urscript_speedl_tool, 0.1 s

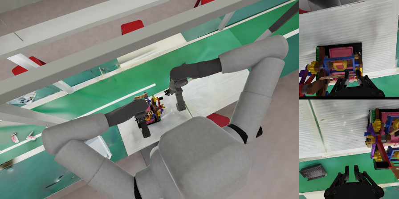R 134 795 281, -1 100 4, -94 0 -33, 13. L -46 871 132, 2 100 -5, -95 1 -32, 18. Camera 1014, 0 96 29, 100 0 0

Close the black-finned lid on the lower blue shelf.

speedl(in_tool([0.000, 0.000, 0.000, 0.00, 0.00, 0.00]), a=5) # right
rq_move(209) # right
speedl(in_tool([0.018, 0.000, 0.025, 0.01, 0.04, -0.02]), a=5) # left
rq_move(202) # left
